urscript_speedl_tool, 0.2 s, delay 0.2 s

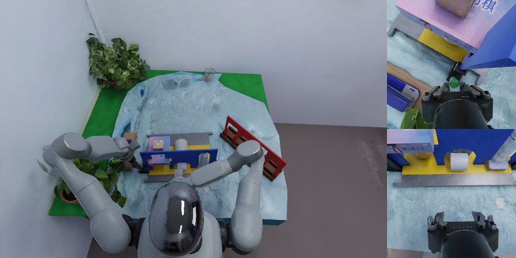R -65 1296 428, -2 96 27, 100 0 6, 70. L -331 1317 589, 14 99 9, 55 0 -84, 21. Camera 1397, 1 84 55, 100 -1 0

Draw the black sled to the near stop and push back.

speedl(in_tool([0.000, 0.000, 0.000, 0.00, 0.00, 0.00]), a=5) # right
rq_move(77) # right
speedl(in_tool([0.063, -0.113, 0.011, 0.00, 0.00, 0.00]), a=5) # left
rq_move(212) # left
